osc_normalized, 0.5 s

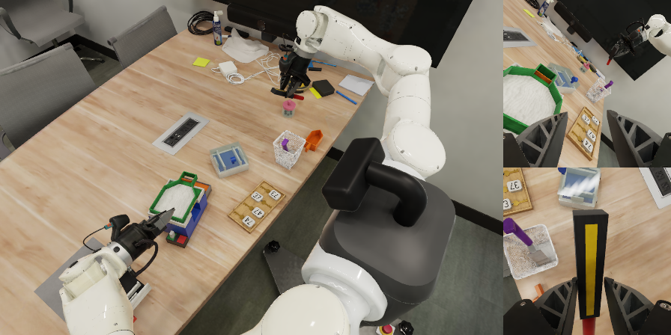R 433 -515 251, 19 22 -95, 91 -39 9, 23. L 466 81 198, 1 -98 -19, -71 -14 69, 40. Camera 31 322 956, 34 -52 -78, -83 -56 1

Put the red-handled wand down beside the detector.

[0.076, 0.444, 0.020, 0.275, 0.019, -0.106, 1.00, 0.015, -0.043, 0.125, -0.128, 0.175, -0.062, 0.11]
